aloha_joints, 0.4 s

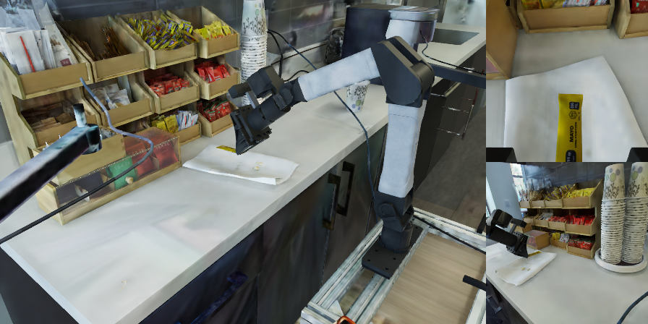R joints 2 93 65 -13 -1 5, 431 22 60, 74 5 -67, -1 -100 -8, 29. Camera -181 747 533, 57 -67 -47, -76 -65 0
[0.032, 1.630, 1.130, -0.230, -0.025, 0.083, 0.39]

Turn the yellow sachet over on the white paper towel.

[-0.125, 1.878, 1.705, -0.840, -0.357, 0.492, 0.37]
